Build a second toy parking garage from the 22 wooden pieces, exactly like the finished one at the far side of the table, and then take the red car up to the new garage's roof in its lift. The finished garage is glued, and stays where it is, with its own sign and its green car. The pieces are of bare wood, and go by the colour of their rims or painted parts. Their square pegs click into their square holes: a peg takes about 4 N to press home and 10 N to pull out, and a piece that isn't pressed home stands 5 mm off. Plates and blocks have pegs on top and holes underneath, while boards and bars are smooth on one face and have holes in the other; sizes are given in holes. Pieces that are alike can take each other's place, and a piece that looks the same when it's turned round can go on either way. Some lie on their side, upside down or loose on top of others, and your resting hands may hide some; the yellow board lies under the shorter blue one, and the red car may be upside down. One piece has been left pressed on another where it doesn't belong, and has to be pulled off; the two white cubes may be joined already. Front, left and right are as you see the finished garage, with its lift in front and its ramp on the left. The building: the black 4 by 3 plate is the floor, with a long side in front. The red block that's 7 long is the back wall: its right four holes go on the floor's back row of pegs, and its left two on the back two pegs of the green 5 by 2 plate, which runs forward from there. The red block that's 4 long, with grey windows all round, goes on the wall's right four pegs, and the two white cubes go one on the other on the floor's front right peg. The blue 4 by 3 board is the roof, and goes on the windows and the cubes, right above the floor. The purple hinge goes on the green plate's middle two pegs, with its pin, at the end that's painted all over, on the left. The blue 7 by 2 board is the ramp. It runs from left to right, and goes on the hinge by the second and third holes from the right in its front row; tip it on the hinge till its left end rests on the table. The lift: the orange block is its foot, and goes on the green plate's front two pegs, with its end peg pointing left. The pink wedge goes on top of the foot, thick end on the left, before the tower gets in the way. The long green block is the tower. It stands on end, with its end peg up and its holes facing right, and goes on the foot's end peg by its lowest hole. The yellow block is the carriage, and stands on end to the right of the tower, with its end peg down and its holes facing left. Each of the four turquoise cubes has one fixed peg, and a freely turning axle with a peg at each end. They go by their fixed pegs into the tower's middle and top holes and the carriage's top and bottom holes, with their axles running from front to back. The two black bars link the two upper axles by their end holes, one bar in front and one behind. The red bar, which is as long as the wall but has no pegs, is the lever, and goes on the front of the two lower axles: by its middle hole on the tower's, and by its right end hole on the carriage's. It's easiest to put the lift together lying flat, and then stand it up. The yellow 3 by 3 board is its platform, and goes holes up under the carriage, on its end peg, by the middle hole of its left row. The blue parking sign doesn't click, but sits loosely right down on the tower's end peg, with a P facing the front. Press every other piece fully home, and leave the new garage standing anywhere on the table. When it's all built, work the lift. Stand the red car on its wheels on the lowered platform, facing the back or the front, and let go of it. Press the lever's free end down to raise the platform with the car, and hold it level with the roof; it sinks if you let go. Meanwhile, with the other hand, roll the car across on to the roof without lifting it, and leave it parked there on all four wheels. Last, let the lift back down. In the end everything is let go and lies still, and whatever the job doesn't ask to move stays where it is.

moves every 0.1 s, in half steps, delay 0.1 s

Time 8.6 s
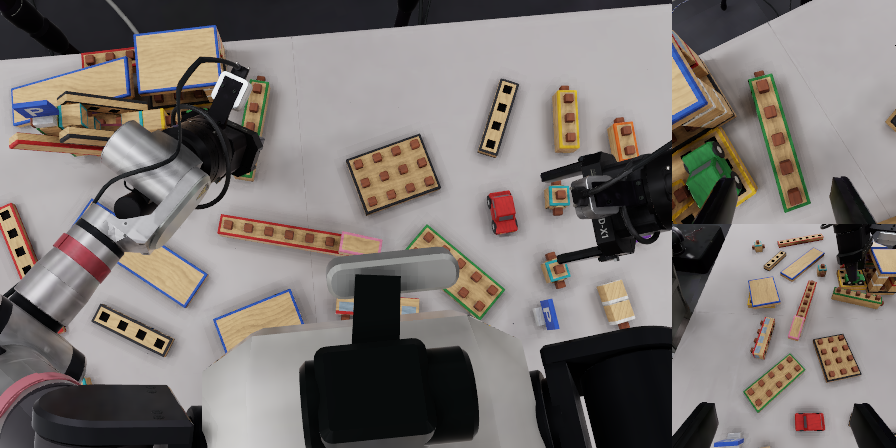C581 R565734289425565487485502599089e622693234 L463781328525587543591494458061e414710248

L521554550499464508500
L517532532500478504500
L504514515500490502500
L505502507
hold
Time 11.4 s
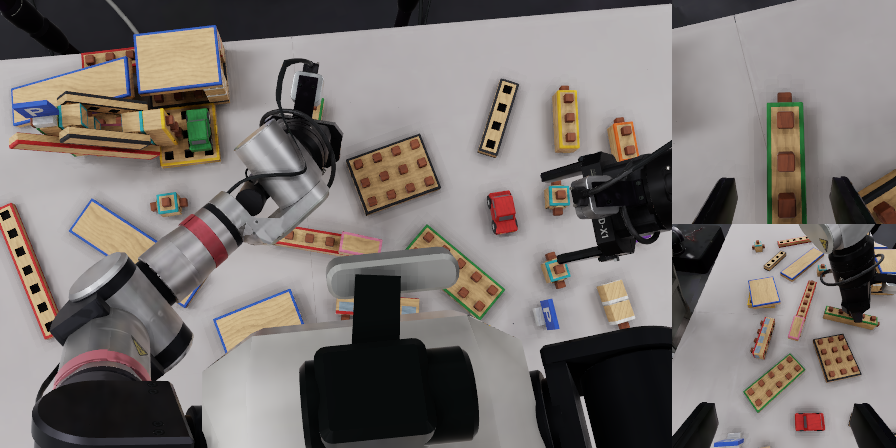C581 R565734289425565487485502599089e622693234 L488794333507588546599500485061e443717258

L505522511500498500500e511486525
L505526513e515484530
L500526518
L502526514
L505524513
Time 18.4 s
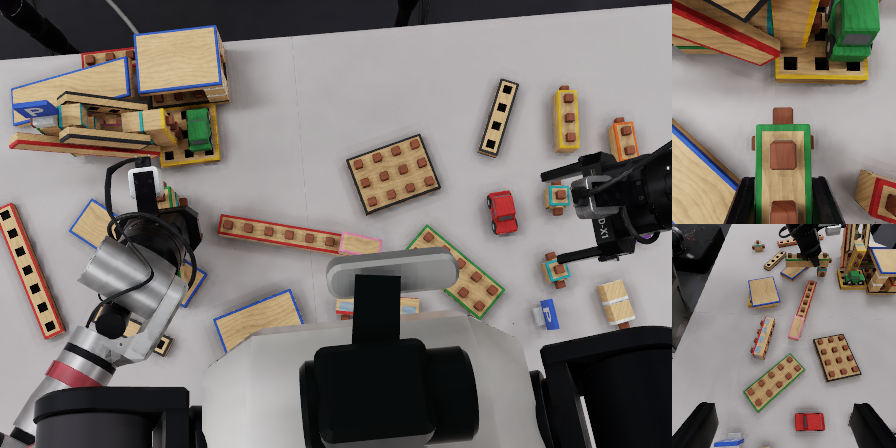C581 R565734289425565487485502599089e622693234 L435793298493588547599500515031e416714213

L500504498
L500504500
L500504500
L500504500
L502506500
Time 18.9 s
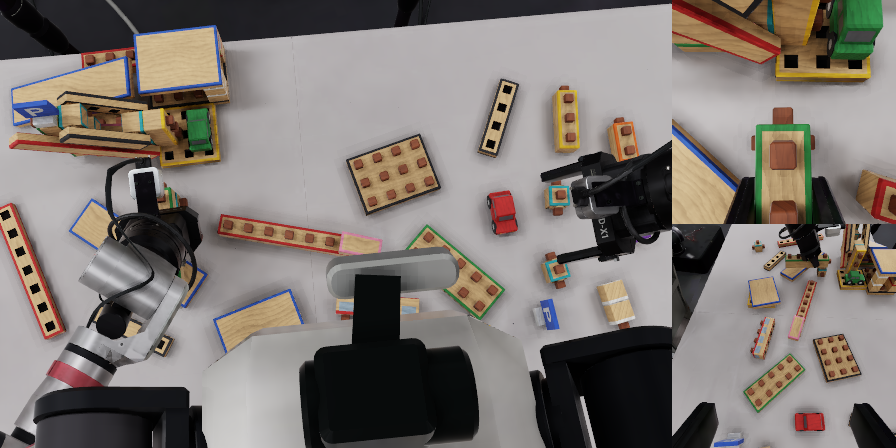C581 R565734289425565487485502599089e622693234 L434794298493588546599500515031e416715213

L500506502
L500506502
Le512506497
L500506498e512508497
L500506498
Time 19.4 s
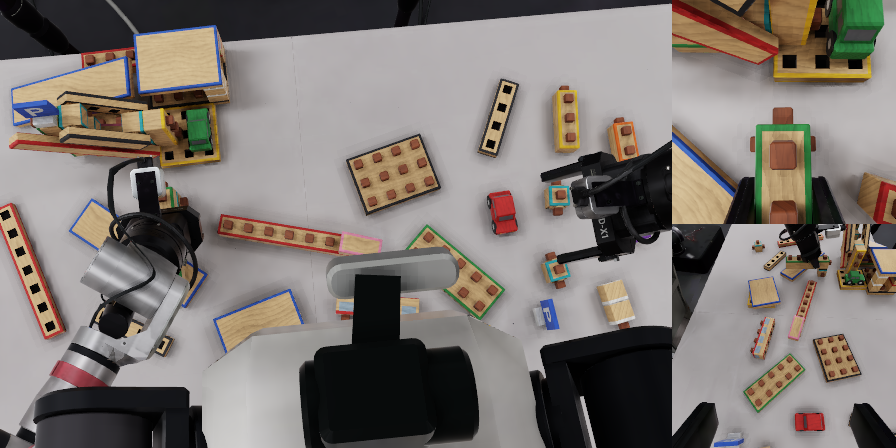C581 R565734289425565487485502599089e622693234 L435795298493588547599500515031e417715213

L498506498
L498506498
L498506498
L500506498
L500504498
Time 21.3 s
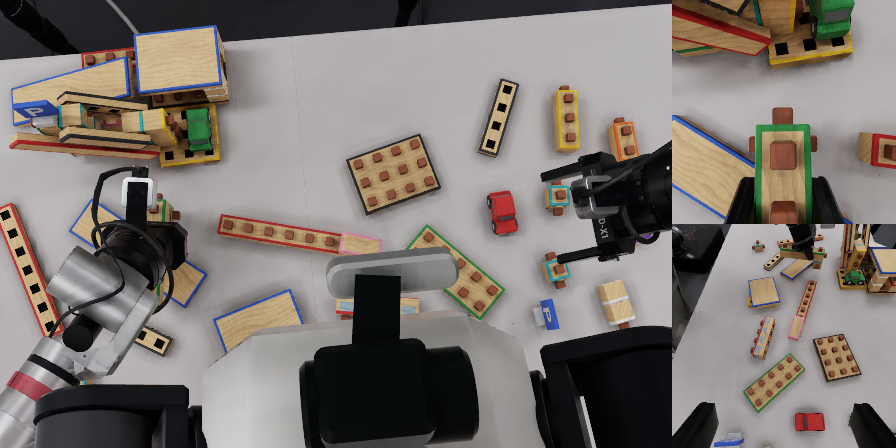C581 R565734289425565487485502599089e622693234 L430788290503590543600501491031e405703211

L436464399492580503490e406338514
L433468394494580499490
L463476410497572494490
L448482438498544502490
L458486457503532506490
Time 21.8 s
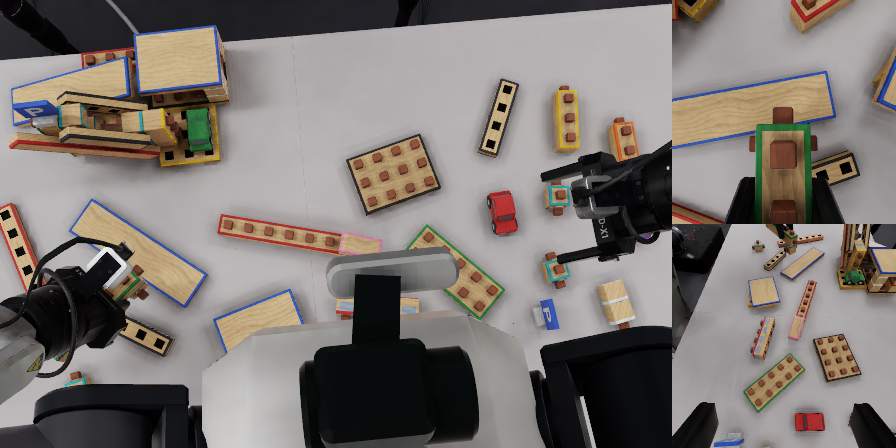C581 R565734289425565487485502599089e622693234 L418780266530591527571498430031e384667222

L472494479506522505490
L487496487502516496490e504476561
L479488486499516492490e506472561
L455476447501546490490e505464545
L447476428503560490490e504472523
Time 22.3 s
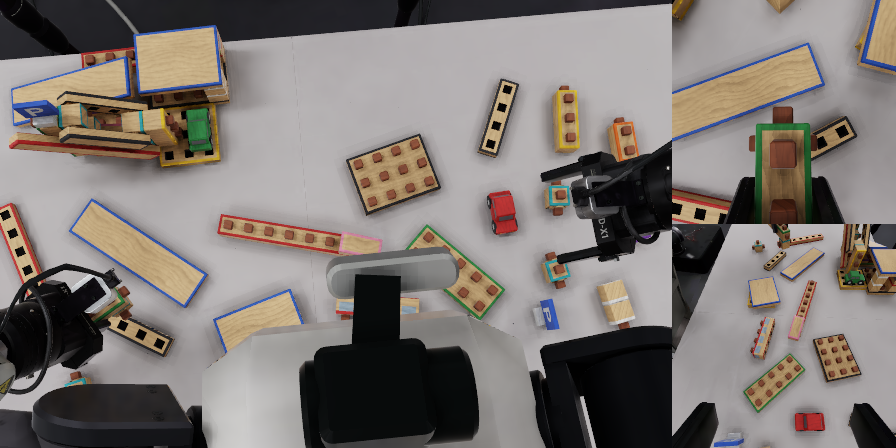C581 R565734289425565487485502599089e622693234 L413778261533591526559501419031e384658233

L449482412499562490490e501486506
L465494432497544492490
L480506466498518498490
L498506496
hold
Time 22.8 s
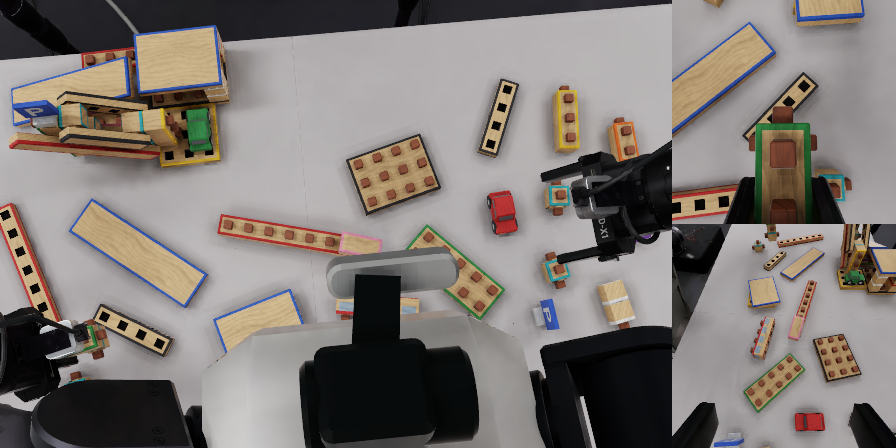C581 R565734289425565487485502599089e622693234 L405777249544589515532500405031e384656236

hold
hold
L505506494
L506512485
L509524469
L513534457
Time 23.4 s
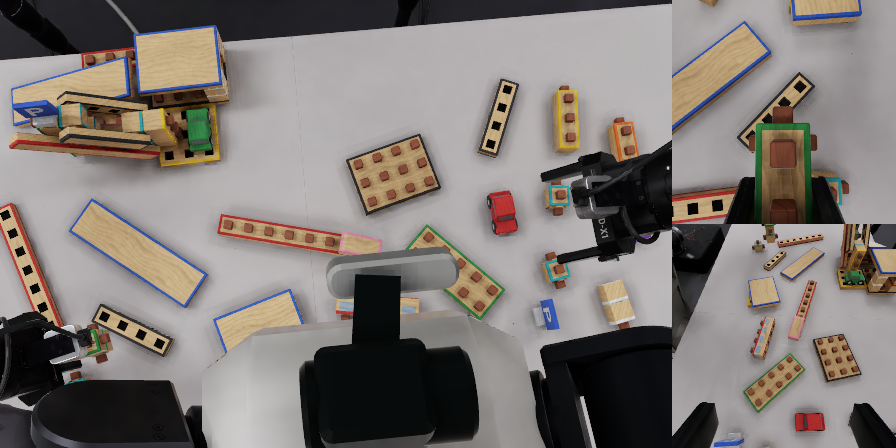C581 R565734289425565487485502599089e622693234 L406778248544589515532501405031e384657235

L515540451
L515540451e499538468
L512538459e501536468
L508536465
L504526482
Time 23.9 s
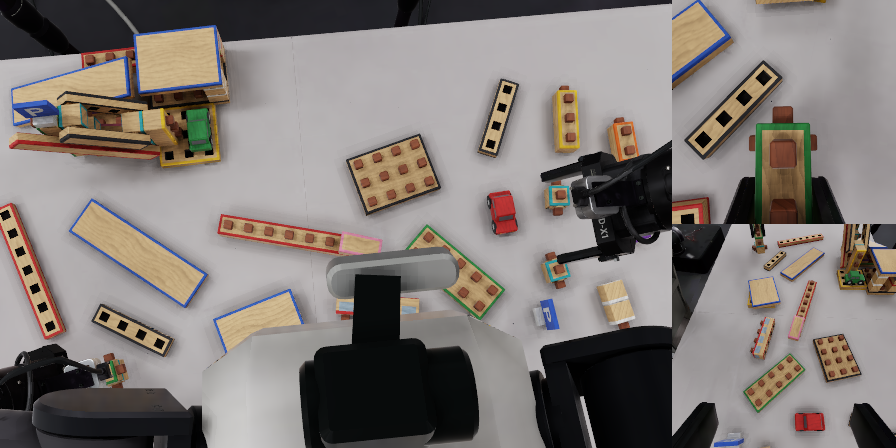C581 R565734289425565487485502599089e622693234 L410788237544589515532501405031e384667230

L503516494
L500512502
L500510500
L500506500
hold
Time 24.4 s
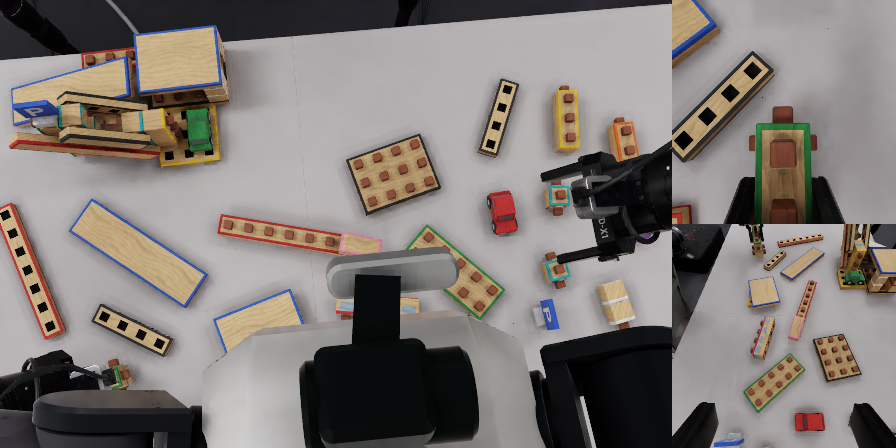C581 R565734289425565487485502599089e622693234 L410792235544589515532500405031e385672229

L500502500
hold
L502502500
hold
hold
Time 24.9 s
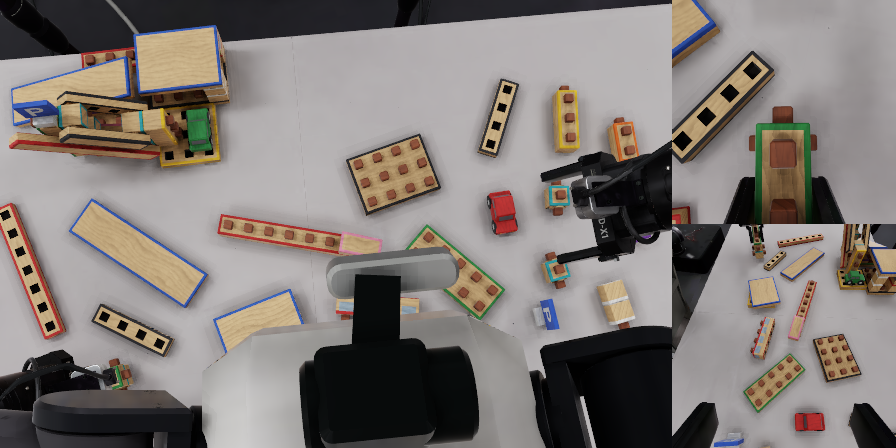C581 R565734289425565487485502599089e622693234 L410793235544589515532500405031e385672229

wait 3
L498502498
hold
L500502500
hold
L500504500
hold
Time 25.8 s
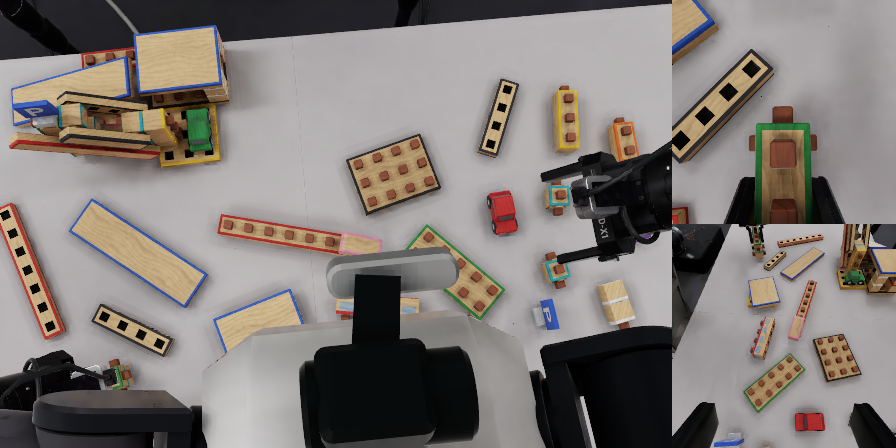C581 R565734289425565487485502599089e622693234 L410793235544589515532500405031e385673229

L500504500
L500506500
L500506500
L500506500
L500506498
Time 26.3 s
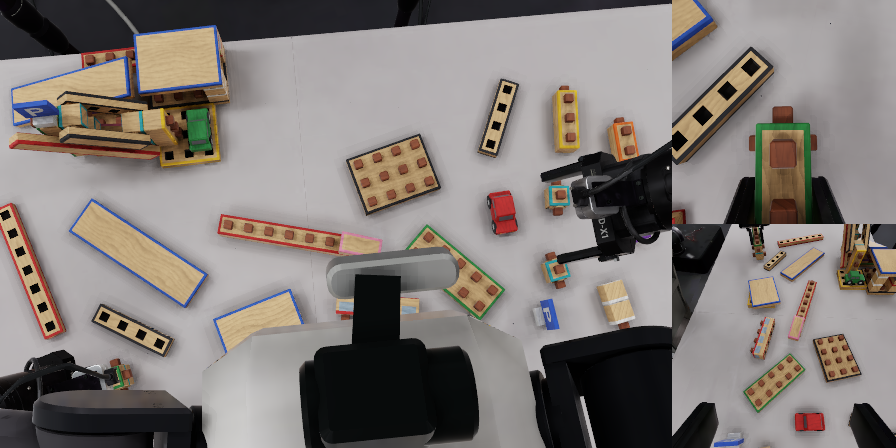C581 R565734289425565487485502599089e622693234 L410794235544589515532500405031e385674229

L500506498
L500506500
L500504500
L500502500
L500504500
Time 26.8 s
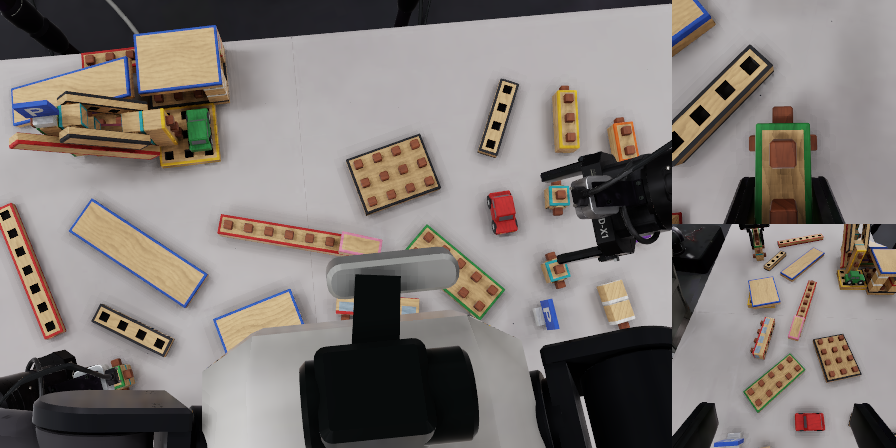C581 R565734289425565487485502599089e622693234 L410795235544589515532500405031e386675229

L500506500
L500500500
hold
hold
hold
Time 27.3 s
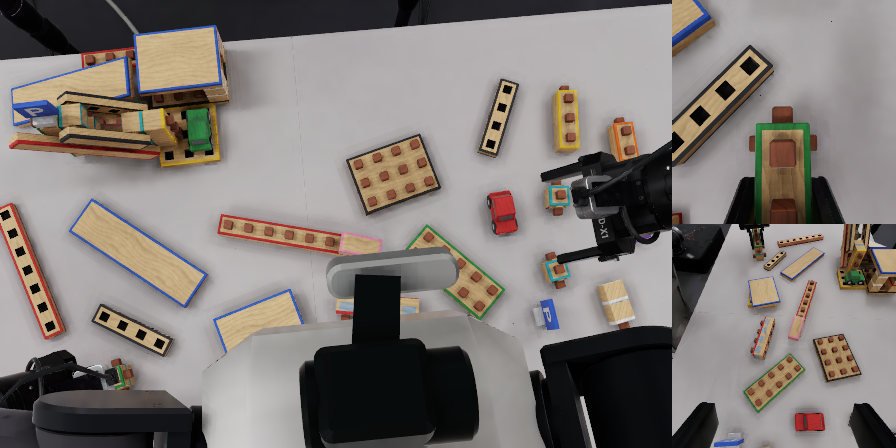C581 R565734289425565487485502599089e622693233 L410795235544589515532500405031e386675229

hold
R488504497500508504500 L500492500
R477506491499514510500 L500486500
R452514481496528520500e492502441 L513470509504502496490
R432520475493542527500e481504417 L528456517509504493490
R416528461488548535500 L561450533518506486490
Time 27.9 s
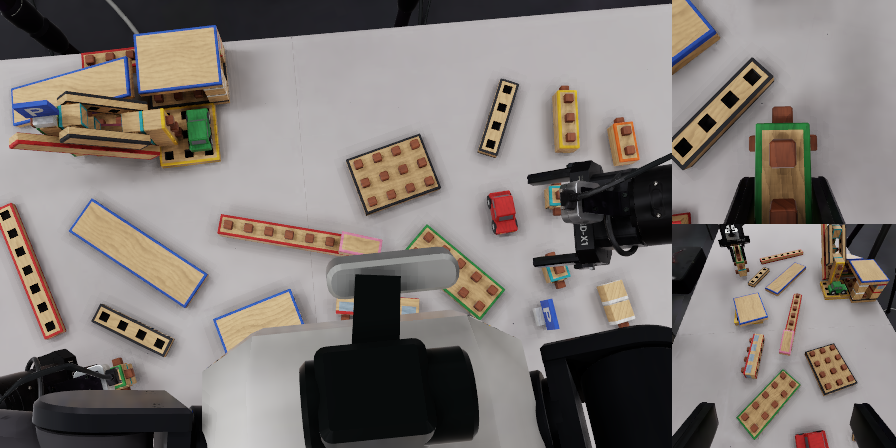C581 R560735289419559497497501600089e620694227 L412792236545588516531501405031e385672229

R408528462488550541500 L586448543524510482490
R404526462487550547500 L605446551530510479490
R405526464489548549500 L609448554533510477490
R405526464489544551500 L615448556533510477490
R405528464486542555500 L614448558534510480490
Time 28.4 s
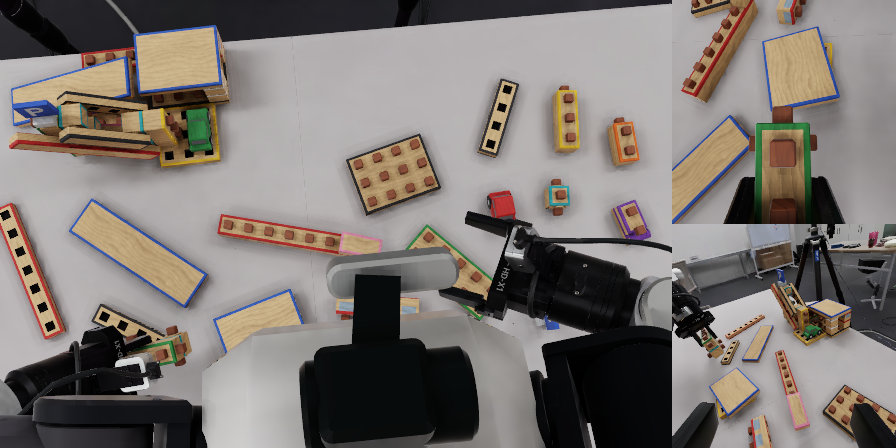C581 R536742279409526532537518591089e598704199 L434779247560575530524518405031e384668226

R413524467486536553500 L615448556534508480490
R423522470489530547500e416510481 L615448556534506480490
R446516480492520533500e460506496 L615448556536506480490
R463514484494512521500 L615446556536506480490
R485504494499506510500 L613446556536504482490
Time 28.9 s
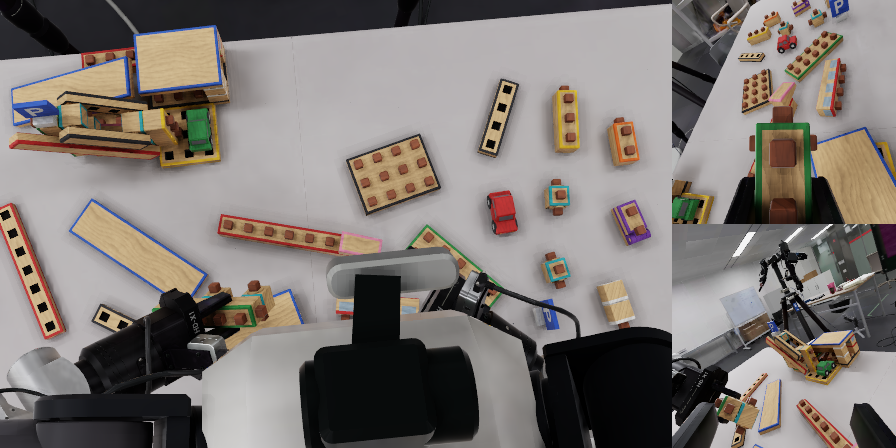C581 R515748271419491558548545575089e572708189 L467764263575548546522547415031e387680223

R494500499e521502506 L612446558536502482490
Re537500508 L605450553534500482490
L597454551534500484490
L568468537523500490490
L544478525515500494490
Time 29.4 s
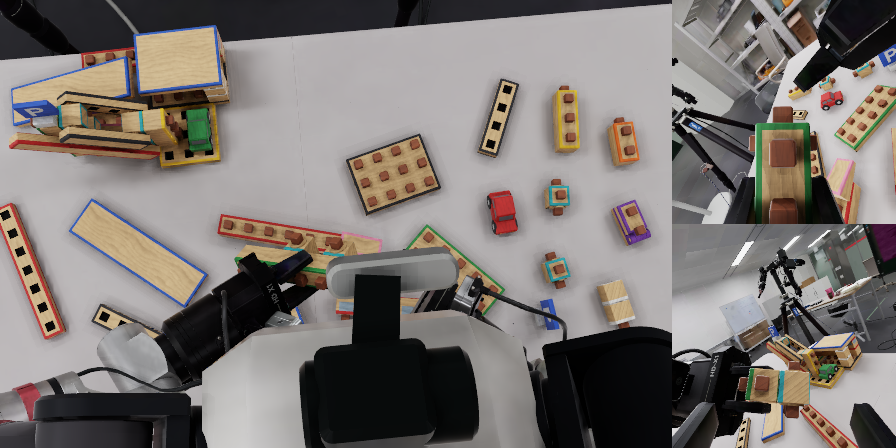C581 R514748271420489559548547574089e574708190 L494752276581521555529567432031e396698221

Re527500507 L519490512508498497490
Re527500507 L505496507
hold
hold
hold
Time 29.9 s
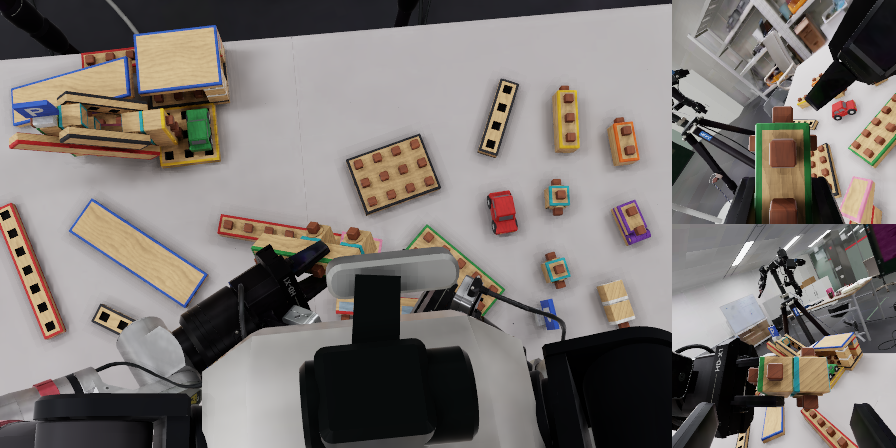C581 R513748271420489559548547574089e576708191 L498750278581516556531570435031e400702221

hold
hold
hold
hold
hold
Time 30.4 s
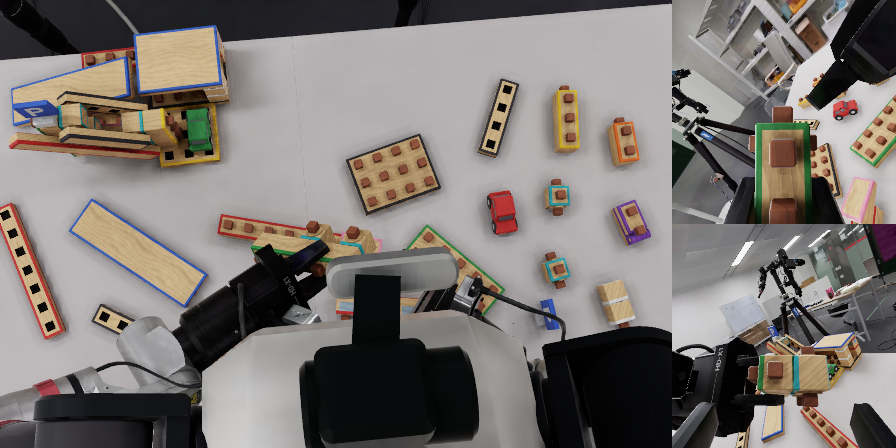C581 R514748271420489559548547574089e577708191 L498750279581516556531570435031e400702221

hold
R496500504
R491500509
R480498518
R469498523502500502500e511518525
R465494526e513520530
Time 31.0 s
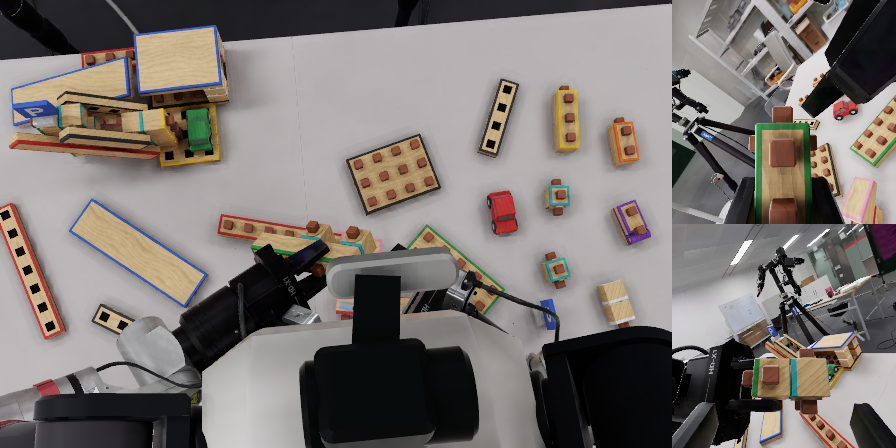C581 R512748273420490559549547574089e576709192 L498750279581516556531570436031e400702221

R463496524
R469494523
R474492519
R483494512e510508517
R489496507e516506516
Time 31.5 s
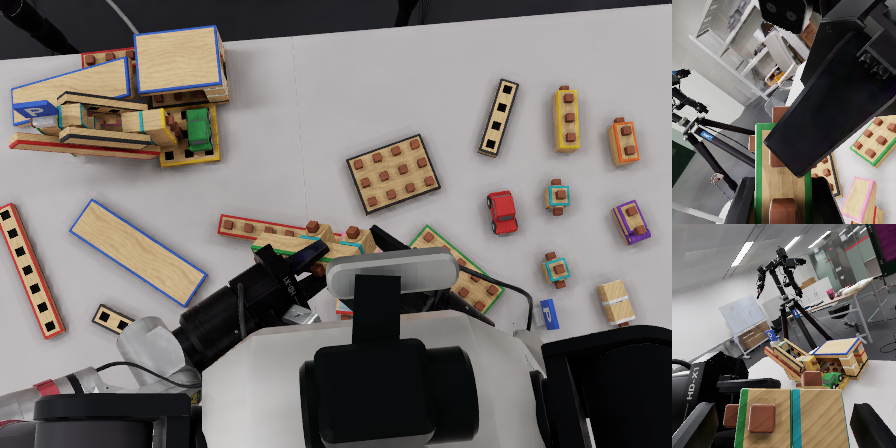C581 R503747279420489559548547574089e577713198 L498750279581516556531570436031e400702221

R496498502500498500460
R498498500500498500460
R502500502500500500460
R502500502500500500460
R502500502500500500460
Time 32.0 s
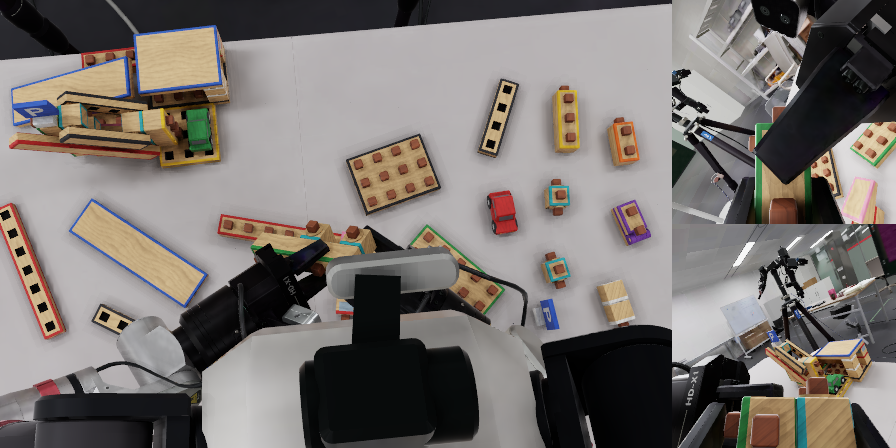C581 R502747280420488559548547575075e579714200 L498750279581516556531570436031e400702221

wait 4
L500500498500502500514
L500500498500502500512
L498502498498500500510
L498502500
hold
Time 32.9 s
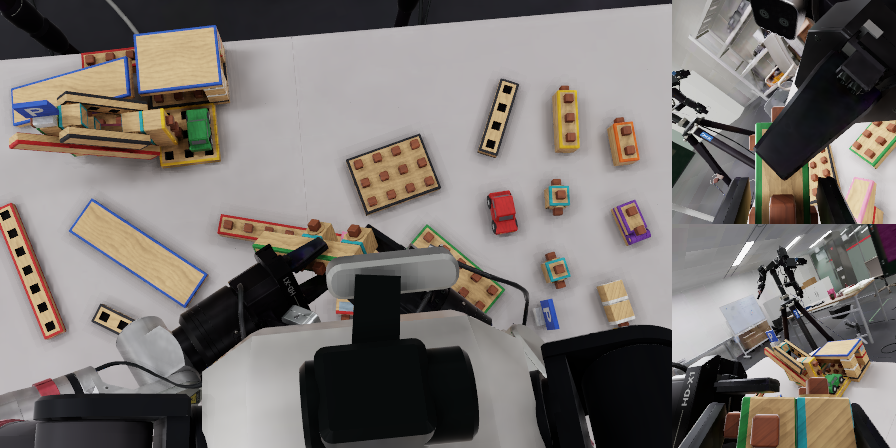C581 R503747280420489559548546574075e579714200 L498750278581516556531570435042e399701221

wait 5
L494498495
L487496491
L470494479
L459492469
L445498468492498501500
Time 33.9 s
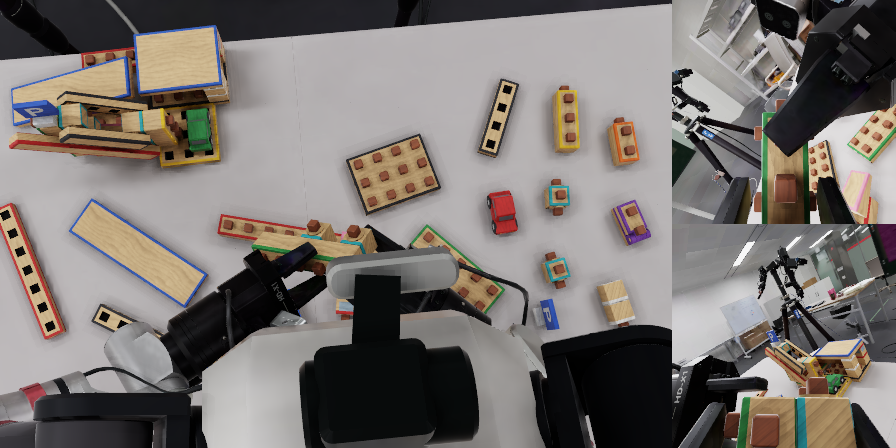C581 R502747280420488559548547575075e579714200 L494749277581516556531569435042e397699221

Re517502510 L435504469484496500500
Re519502512 L416520479464490498500
L403534488446486498500
L394542497434480501500
L391548500427476502500
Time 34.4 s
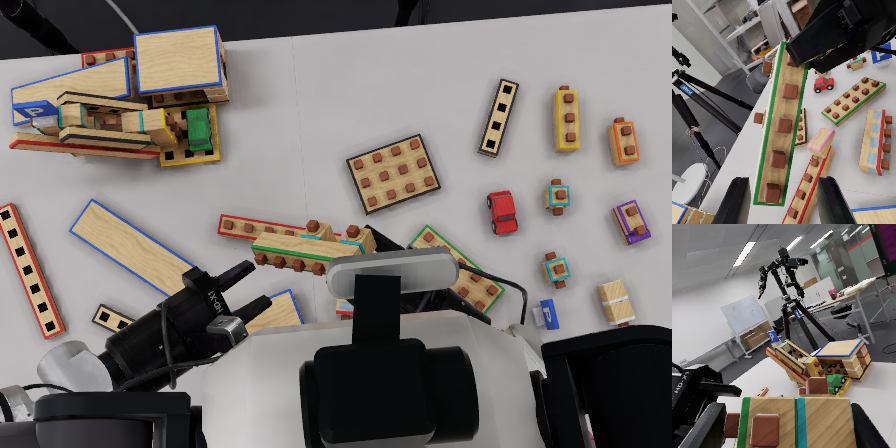C581 R502747280420488558548547575075e581714201 L472754271576534555539544419042e388681222

L389550502429470503500
L385550502431466503500
L385550502433460505505
Re513502509 L383550504437458509505
Re515502510 L385550504439454510500
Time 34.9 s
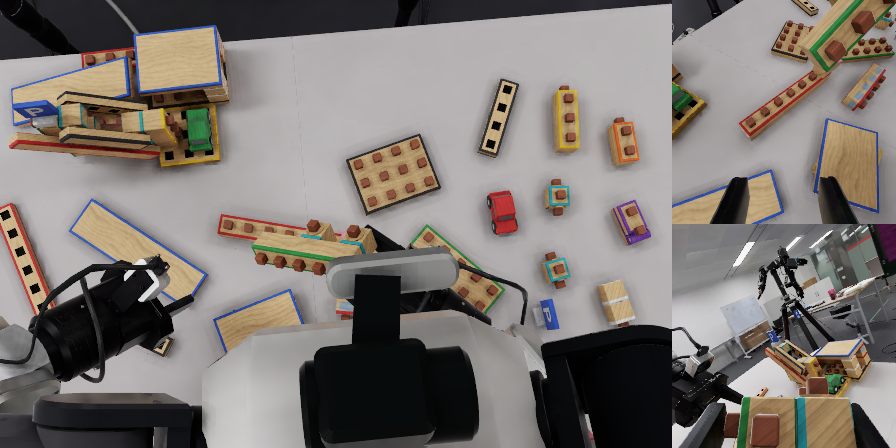C581 R502747280420488559548547574075e581714201 L445766271561565544563494422044e384666229

L389548504444454512500
L433528505469472509500
L429528504472468513500
L401544500456448515500
L383550504454442519505
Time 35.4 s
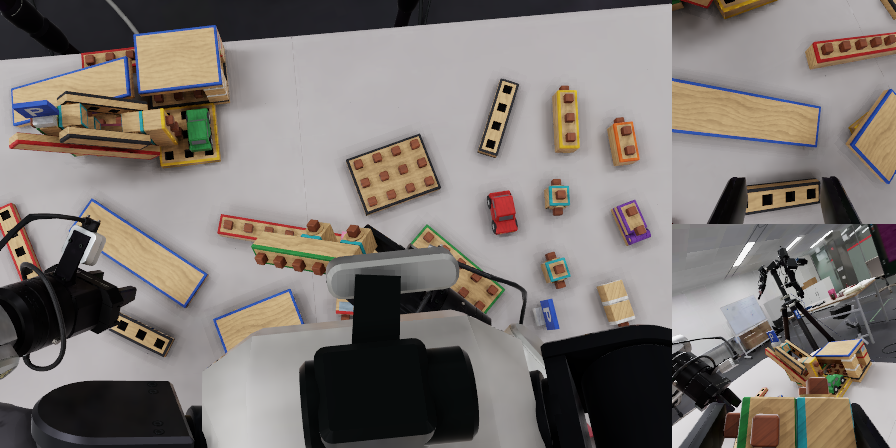C581 R502747280420488559548547575075e583714202 L418778270538588528590472468047e385660238

L385550506465440526505
L425532504482462520500
L480508502495492506500
hold
hold
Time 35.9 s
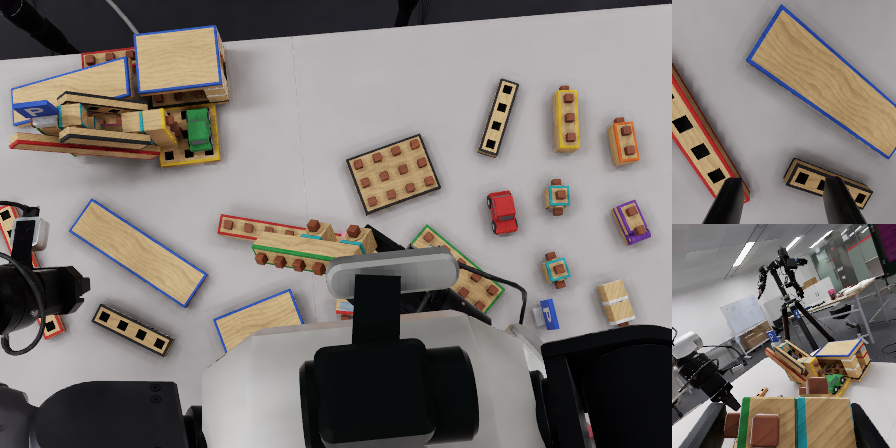C581 R502747280420488559548547575075e583714202 L400786271518597519598481504051e387661247

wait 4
L478510500491486505500
L458520500486472515500
L470514501489482509500
L492504503494498495500
L462520502484480502500
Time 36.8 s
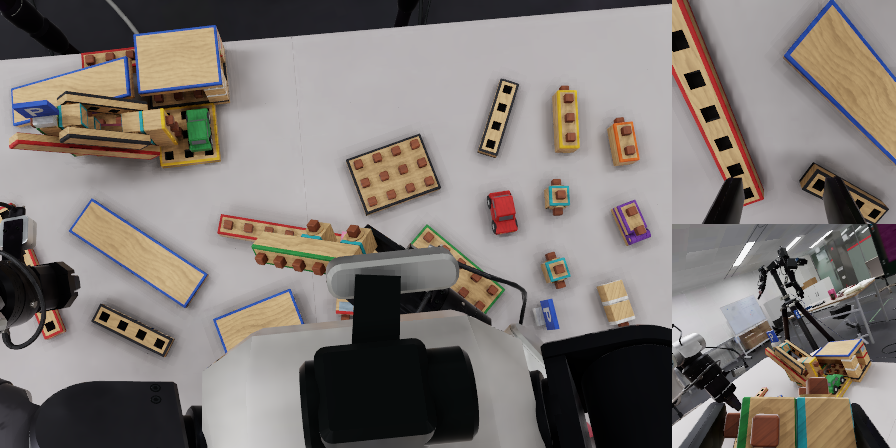C581 R502747280420488559548547575075e583714202 L396788271510598515598488517051e388663248

L426540500471458511500
L425548502471454511500e508562497
L442548500477458508500e510566497
L476528499492478503500
L490514499498494502500
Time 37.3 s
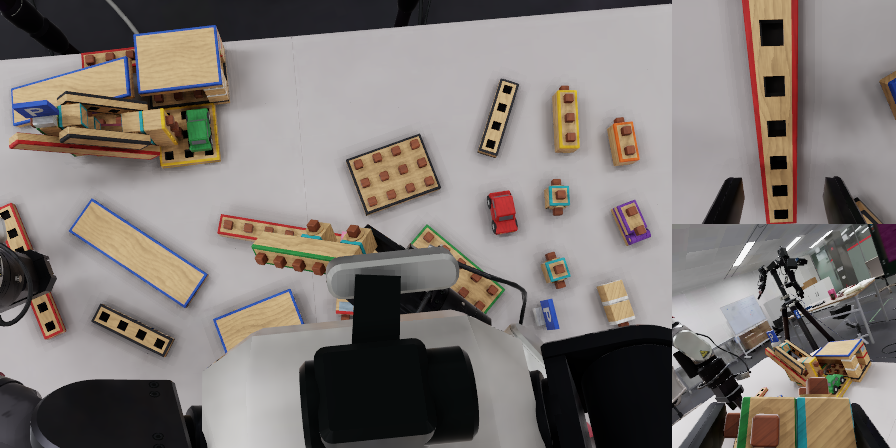C581 R502747280420488559548547575075e583714202 L383796271501600500591499542051e389673249

L498506500
hold
hold
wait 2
L500506500
L500512502
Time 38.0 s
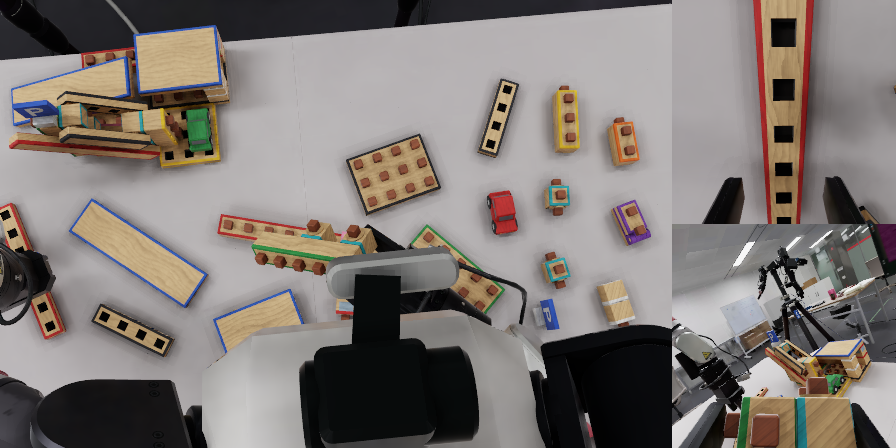C581 R502747280420488559548547575075e583714202 L382798271500600499590500543051e390675249

L500524504
L500532502
L500526498
L500518498
L500508500500500502460
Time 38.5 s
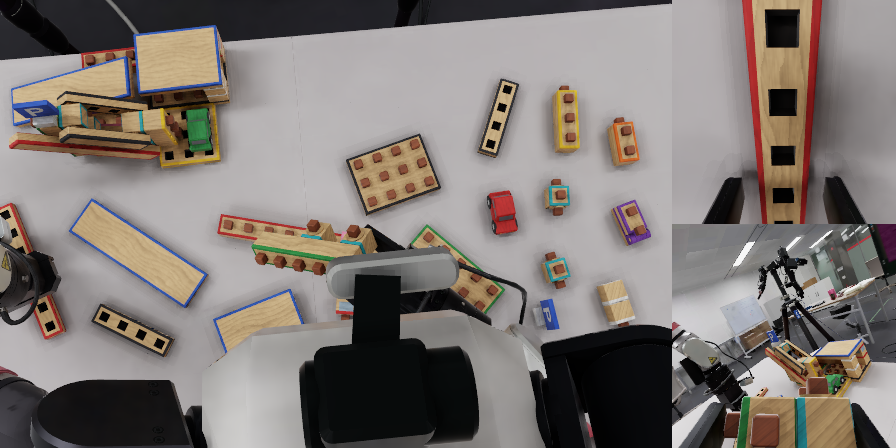C581 R502747280420488559548547575075e583714202 L382804271500600500590500543051e392681249

L500502500500500502460
L500500502500502500462e499502492
L500500502500500500470e497504492
L498500500500500500470
L498500500500500500470
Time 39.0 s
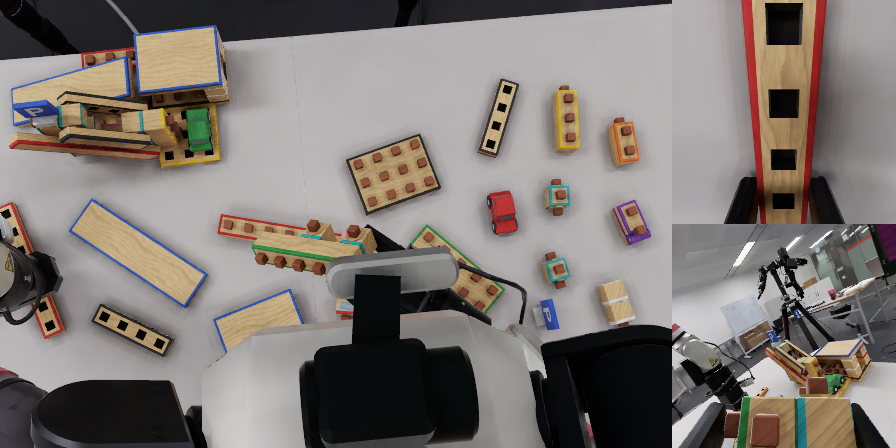C581 R502747280420488559548547575075e583714202 L382804271500600499590500543031e392682249

hold
hold
hold
hold
L500492500
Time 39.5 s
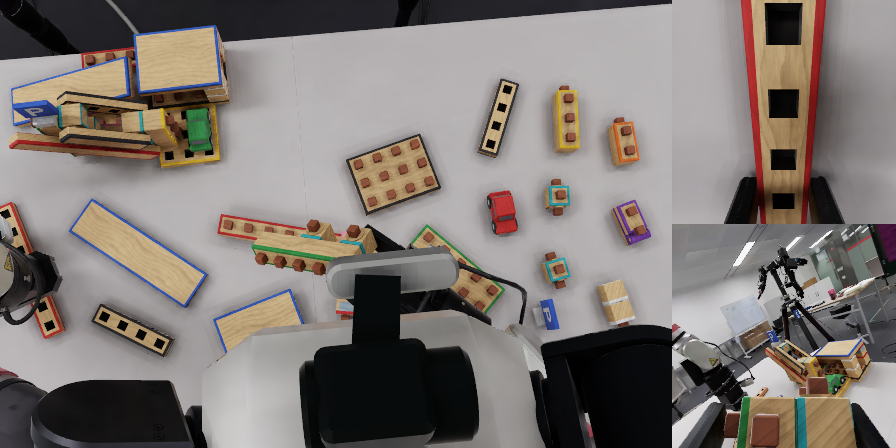C581 R502747280420488559548547575075e583714202 L382804271500600500590500543031e392682248

L500484500
L511472491500504500490
L522462482500508500490
L545464457500518498490
L563470436500524498490
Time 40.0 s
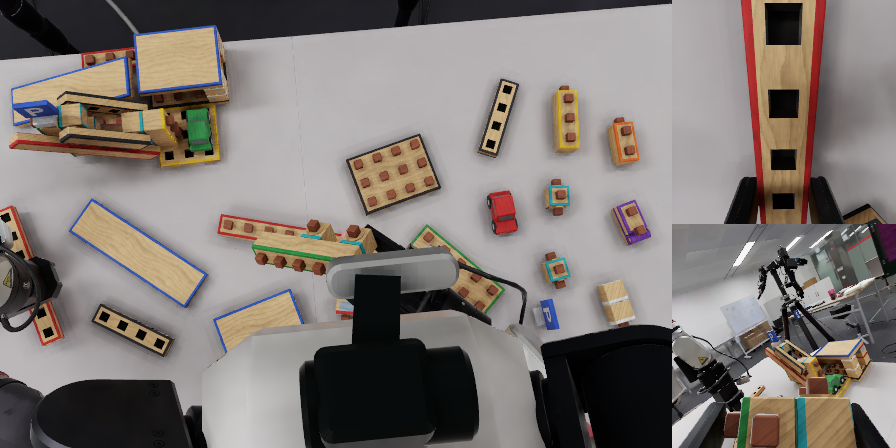C581 R502747280420488559548547575075e583714202 L384799269499600499591501541031e390675248

L579490418498530498490e480488444
L588504415500532498490e480520403
L577518424502526498490e488536406
L555524441502518500490e499538432
L532520467500508500490
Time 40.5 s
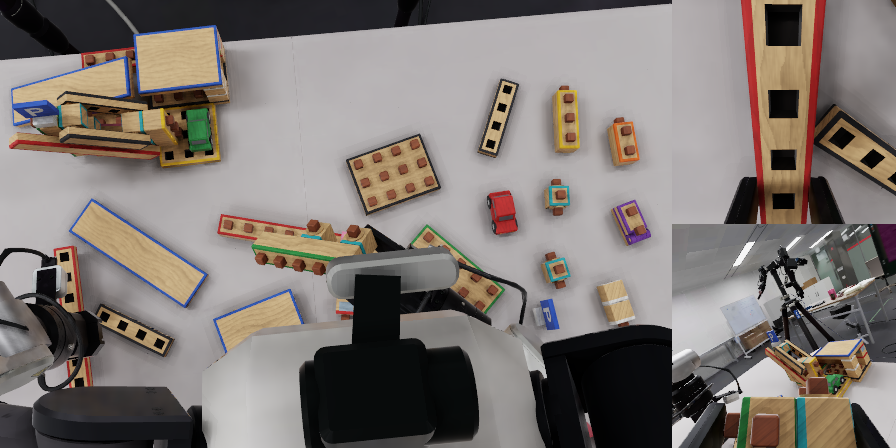C581 R502747280420488559548547575075e583714202 L402799250499600500599501517031e386675235

L515514488
L502506500
Le501506490
Le501506490
hold
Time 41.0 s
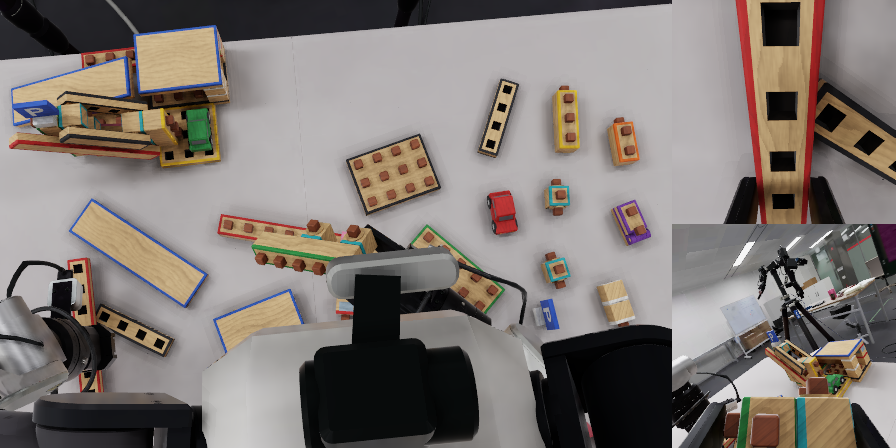C581 R502747280420488559548547575075e583714202 L405801247499600499599501515031e387678230

hold
hold
L502512500496500500490
L502522500492500499490
L502518500
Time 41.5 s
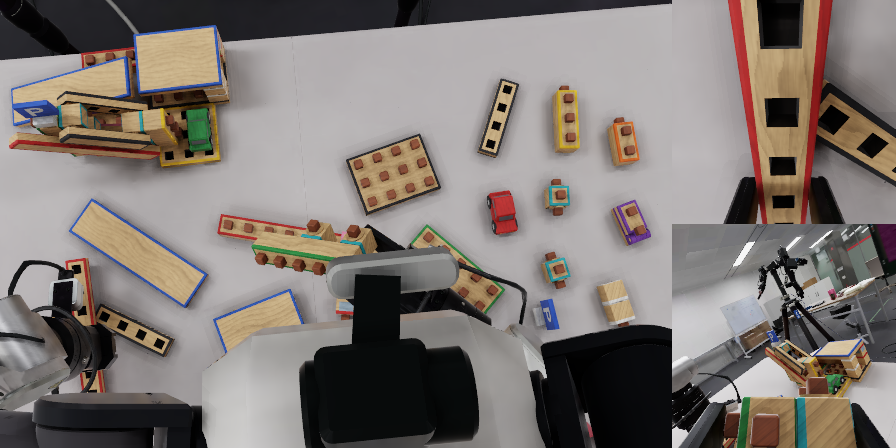C581 R502747280420488559548547575075e583714202 L405802247500600497599501515031e387679230

L502514500e506518481
L500500500
L500500500500500500490
L502490502
L504490502
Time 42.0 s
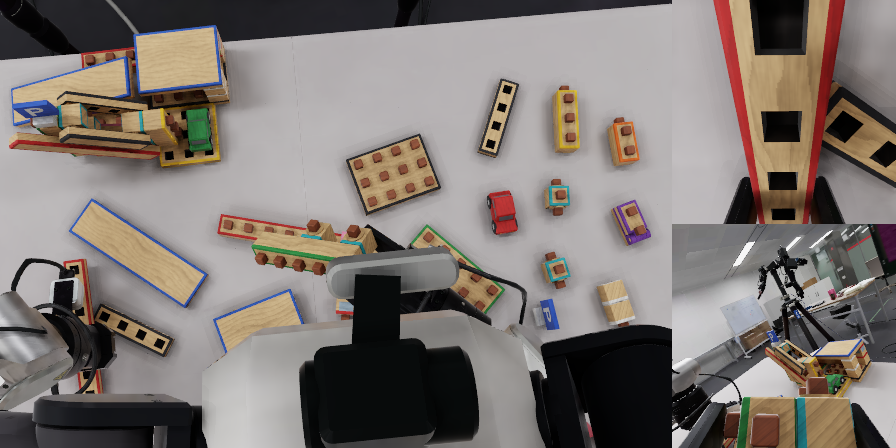C581 R502747280420488559548547575075e583714202 L404803247499600496599502514031e388681230

L500496502
hold
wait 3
L502492500
L502486500
L515474494498484498490
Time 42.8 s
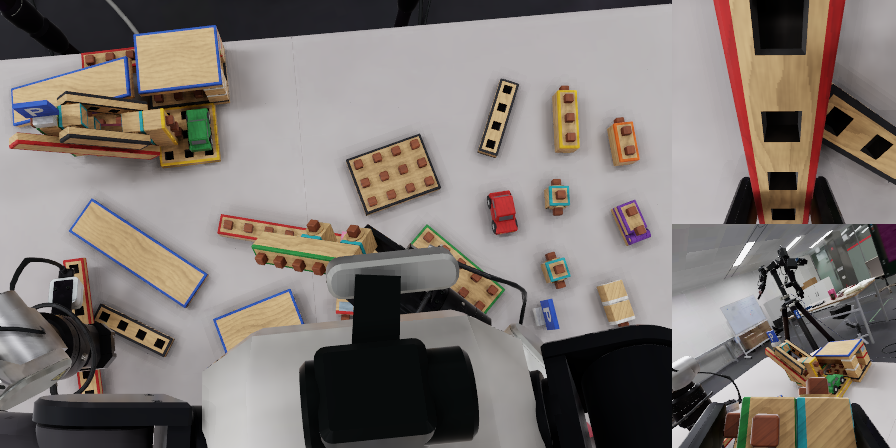C581 R502747280420488559548547575075e583714202 L404801247499600496599501514031e387680228

L528466487498470498490e494486463
L551470473496450496490e503508418
L571476461495432491490
L583490455493420491490
L584500453491412493490
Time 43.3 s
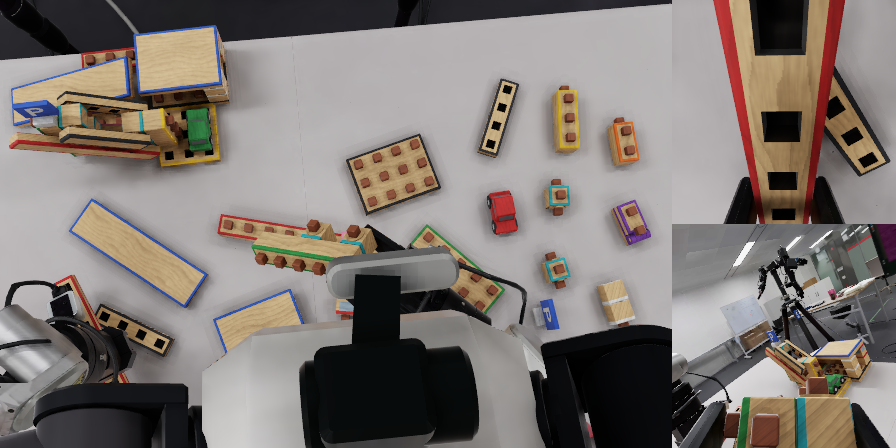C581 R502747280420488559548547575075e583714202 L417795241506600494585499553031e391683211

L573514458491422493490
L560522468491436493490
L538526482494460497490
L519526490496480500490e570536481
L507520495498492500490e551526491
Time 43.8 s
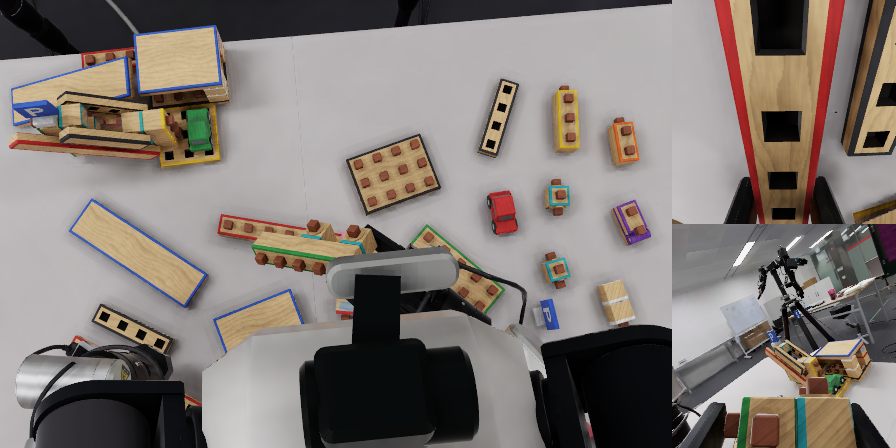C581 R502747280420488559548547575075e583714202 L432799233514599492545501589031e420702184

L502514500
L500506502
Le512506499
Le512504497
hold
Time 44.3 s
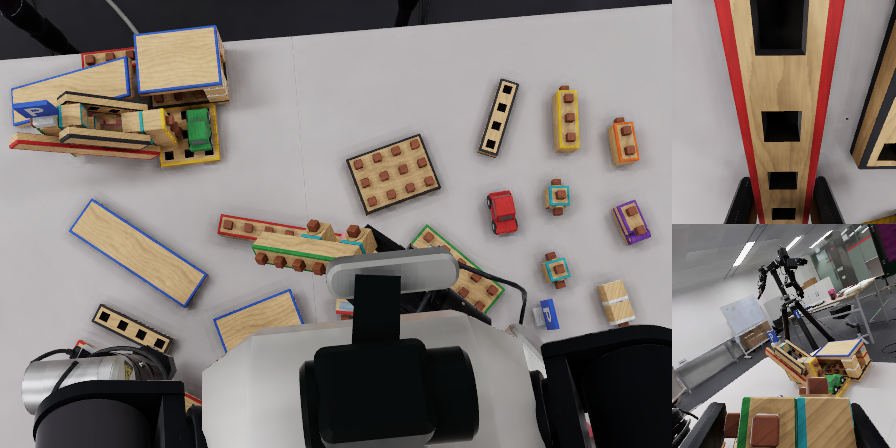C581 R502747280420488559548547575075e583714202 L433802233515599492543501590031e426706183

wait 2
L498502498
L498506498
L498510500e534516500
L500514502e544520501
L500510502
